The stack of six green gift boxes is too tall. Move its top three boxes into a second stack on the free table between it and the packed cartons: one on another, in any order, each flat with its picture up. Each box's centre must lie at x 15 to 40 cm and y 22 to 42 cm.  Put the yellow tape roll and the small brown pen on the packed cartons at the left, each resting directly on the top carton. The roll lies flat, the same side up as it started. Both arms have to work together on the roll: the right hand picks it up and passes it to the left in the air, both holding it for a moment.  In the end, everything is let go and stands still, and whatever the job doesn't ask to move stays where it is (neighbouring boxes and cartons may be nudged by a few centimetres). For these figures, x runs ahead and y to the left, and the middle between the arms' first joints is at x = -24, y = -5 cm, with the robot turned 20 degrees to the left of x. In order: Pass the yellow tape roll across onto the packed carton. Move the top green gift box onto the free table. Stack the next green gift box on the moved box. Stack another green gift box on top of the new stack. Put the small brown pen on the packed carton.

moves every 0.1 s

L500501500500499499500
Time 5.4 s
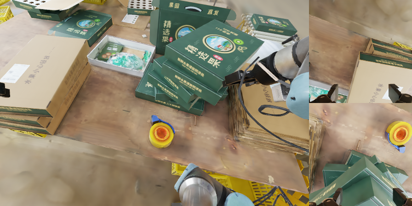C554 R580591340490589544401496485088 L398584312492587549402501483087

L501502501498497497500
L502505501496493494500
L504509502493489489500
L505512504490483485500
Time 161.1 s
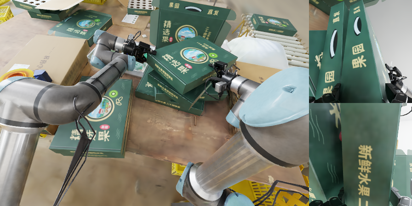C554 R585628401465539585478408533077 L513629421596527488523407471078

R498498499 L502496499
R498498500 L502496499
R498498500 L502496499
R498498500 L502496499
R498498500 L502496499
R498498500 L502496499
R498498500 L502496499
R498498500 L502496499
R498498500 L502496499
R495496498 L498495495
R491495496501498500490 L494493491501499499490
R488493494501497500490 L490492487
R486493494501496500490 L488492487501498499490
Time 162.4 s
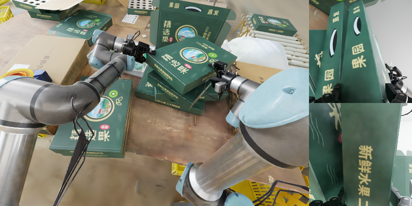C554 R584627400464538585478408532077 L512628419596527489523407471079

R485492493501496500490 L487491486501497499490
R484492493501496500490 L486491485501497499490
R483492493501496500490 L485490484501497500490
R483492492500496500490 L484490483501497500490
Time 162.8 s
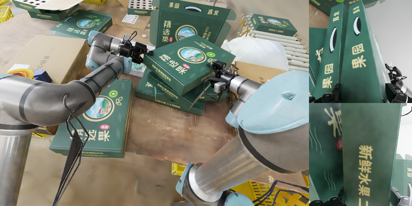C554 R581626398462538584477408531076 L509627416596527492523407471079

R482492492500496500490 L484490483500497500490
R482492492500496500490 L484490483500496500490
R482492492500496500490 L484490483501496500490
R485493493501496501490 L487491486501497500490
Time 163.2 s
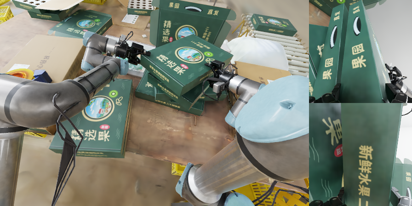C554 R578624397460538583476408531076 L505625412596527495525407472079

R485492493501496501490 L487491486501497500490
R484492493501496500490 L487491485
R483492493500496500490 L486491484501497499490
R482491493500496500490 L485491484500497499490
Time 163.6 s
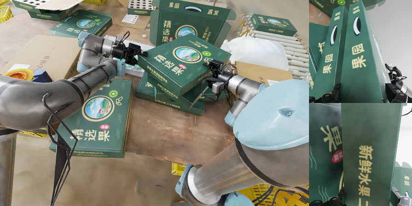C554 R574623395458538582476408530076 L501623409596527497525407473079

R482491492500496500490 L484491483500497499490
R482491492500495500490 L484490483501497500490
R482492492501495501490 L484490482501497500490
R483492492501496501490 L485491483501497500490
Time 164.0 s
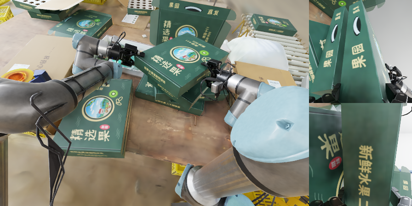C554 R571621393455538581475408529076 L497621405596527500526407473079

R483492492501496501490 L485491484501497500490
R483492492501496500490 L485491484501496500490
R482492492500496500490 L485491483500496499490
R482492492500495500490 L485491483500496499490
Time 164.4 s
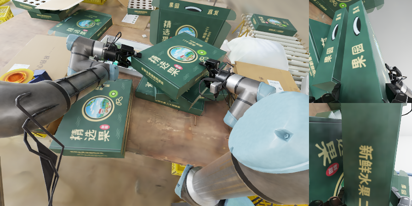C554 R567619392453538580474408528076 L493620401596527503527407474079

R481492492500495500490 L484491483500496500490
R481492492500495500490 L484491482501497500490
R481492492501495500490 L484491482501497500490
R482493492501496500490 L485492483501497500490
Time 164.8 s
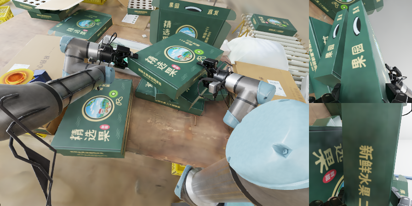C554 R564618390450538578473408528076 L489618397596527506528407475079

R482493492501496500490 L485492483501497500490
R482494492501496500490 L485493483501496500490
R482494492500495500490 L485493483501496500490
R482494492500495500490 L485493482501496500490
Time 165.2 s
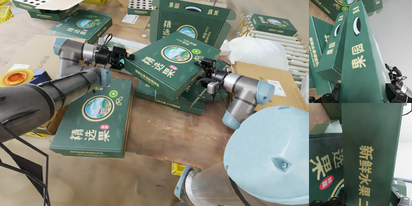C554 R560616388448538577472408527076 L486617393596527509529407476079

R481494492500495501490 L484493482501496500490
R481494492500495501490 L484493482501496500490
R481494492501495501490 L484493482501496500490
R482494493501495501490 L485494483501496499490
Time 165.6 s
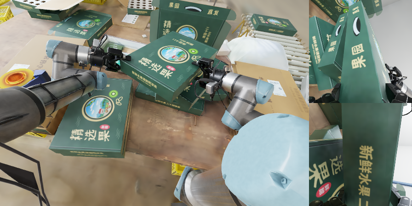C554 R556615387445538575472408526076 L482616389595527512530407476079

R482495493501495500490 L485495483500496499490
R482495493500495500490 L485495482500496499490
R481496492500495500490 L485496481500496500490
R481496492500495500490 L485495481501496500490
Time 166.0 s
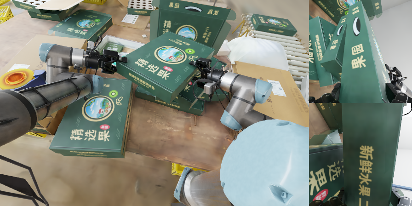C554 R552615385443538573471408525076 L478615385595527515530407478079

R481496492501495500490 L485495481501496500490
R481496492501495500490 L485495481501496500490
R481497492501495500490 L485496481501496500490
R482497492500495501490 L486496482501496500490
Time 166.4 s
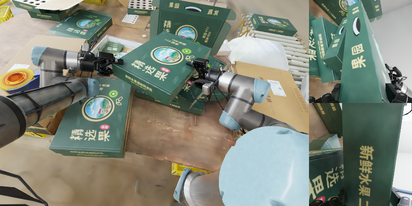C554 R549614384440537571470408523076 L474614380594527519531407479079

R482497493500495501490 L486497482501496500490
R481498493500495501490 L486497482501496500490
R481498493500494501490 L485497481501496500490
R480498492501494500490 L485498481501496500490
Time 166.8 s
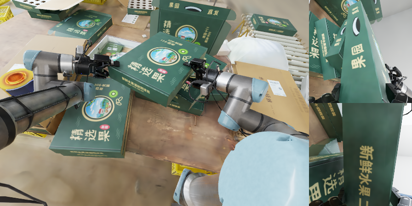C554 R545614382437537568469408523076 L470614376594528522532407480079

R480498492501494500490 L485498480500496500490
R480498492501494500490 L485498480500495500490
R480498492501494500490 L485498480500495500490
R481498493500495500490 L486498481501495500490
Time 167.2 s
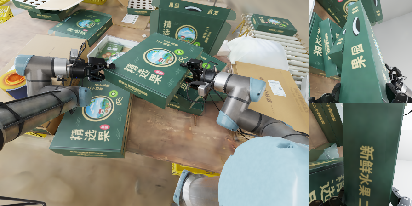C554 R541614381435537566468408521076 L467614371593528526533407481079

R481499493500495501490 L486499482501495500490
R481499493500495501490 L486499482501495500490
R481499493501494501490 L486499481501496500490
R480499493501494501490 L486500481501496500490
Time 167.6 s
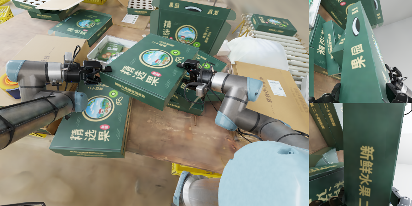C554 R537614379432537563468407520076 L463614367591528530534408482079

R480499493501494501490 L486500480501495500490
R480500493500494500490 L486501480500495499490
R480500492500494500490 L486500480500495499490
R481500493500494500490 L487500481500495499490
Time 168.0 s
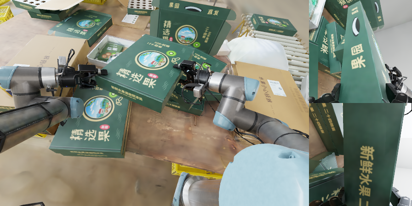C554 R533615378430537560467407519076 L460614363590528534534407484079

R480499493501494500490 L487500481501496500490
R480499493501494501490 L487500481501496500490
R479499493501494501490 L486500481501496500490
R479500493500494501490 L486500480501495500490
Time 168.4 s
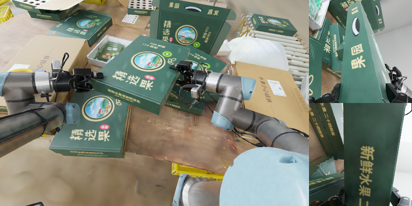C554 R528615376427537557466407517076 L456615358589527537535408485079

R479500492500494501490 L486501480501495500490
R479501492500494501490 L486501480500495500490
R479501492500494501490 L486501480500495500490
R480500493500494501490 L487501482500496500490
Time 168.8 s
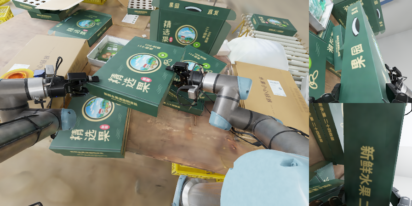C554 R524615375425537554466407516076 L453615354587528541536408487079

R479500493501494501490 L486501482501496500490
R479501492501494501490 L486502482501496500490
R478501492501495500490 L486502481501495500490
R478502492501495500490 L486503481501495500490
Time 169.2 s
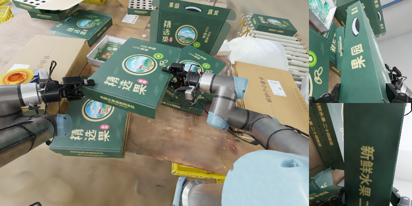C554 R520616373422537551465407514076 L449616349585528544536408488079

R478502492500495500490 L485503480500495500490
R478503492500495500490 L485503481500495500490
R477503491500494501490 L485503481500495500490
R479502492500495501490 L486503482501496500490
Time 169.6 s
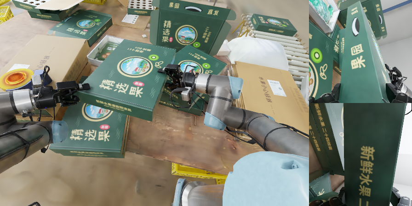C554 R515617371421537548465407513076 L445617345583528548537408490079

R479503492501495501490 L486504482501496500490
R479503492501495501490 L486504482501496500490
R478503491501495501490 L486504482501496500490
R478504491500495501490 L485505482500496500490
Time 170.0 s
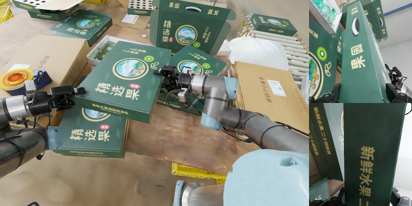C554 R510618370419537546464407511076 L442618341582528551537408490079

R477505490500495501490 L485505482500496500490
R477505490500495501490 L485506482500496500490
R477505490500495500490 L485506481500496500490
R479505491500495500490 L486506483501496500490
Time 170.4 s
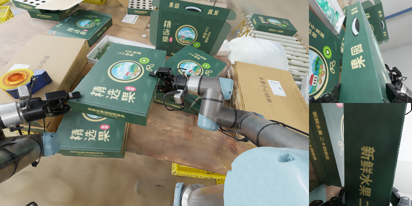C554 R506620368417537543464407510076 L438619336580528554537408492079

R478506491500495500490 L486506483501497500490
R478506491500495500490 L486507483501497500490
R478506490500495501490 L485507483501497500490
R478507490500496501490 L485507483501497500490
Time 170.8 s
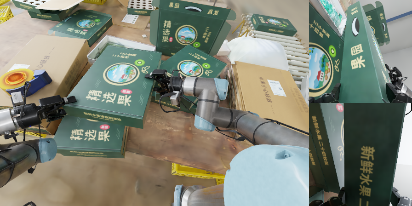C554 R501621366416537540464407509076 L434621332578528556538408493080

R478507490500496501490 L485508483501497500490
R478508490500496501490 L485508483500497500490
R477509489500496501490 L485508483500497500490
R479508490500496500490 L486508484
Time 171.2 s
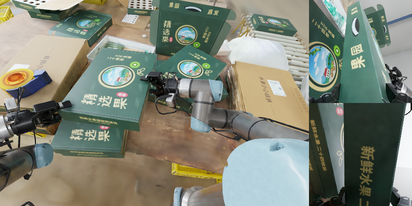C554 R496623364415536537464407508076 L431623328576528558538408494080

R479508490500496500490 L486508484500497500490
R479509489500496500490 L486509484
R479510489501497500490 L486510484501497500490
R478510489501497501490 L485510484
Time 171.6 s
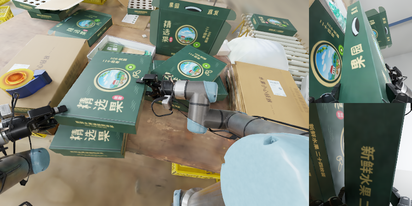C554 R492625362414537535463407507076 L427625325575528560538408495080

R478511489501497501490 L485511485
R478511489500497501490 L485511485501498500490
R478511488500497500490 L485511485500498500490
R480510489500497500490 L486510485
